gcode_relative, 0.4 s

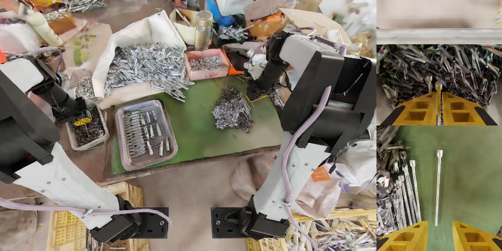R 430 -263 36, 4 -1 -100, 35 -94 2, 23. L 332 394 26, -2 -1 -100, 50 -87 0, 3. Camera 56 7 550, 44 0 -90, 0 -100 0

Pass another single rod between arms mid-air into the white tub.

T1 G91 G1 X-2.8 Y-0.1 Z-11.8 A0.4 B1.4 C-3.6 S23.3
T2 G91 G1 X1.5 Y0.4 Z8.6 A0.1 B-0.1 C0.0 S14.2
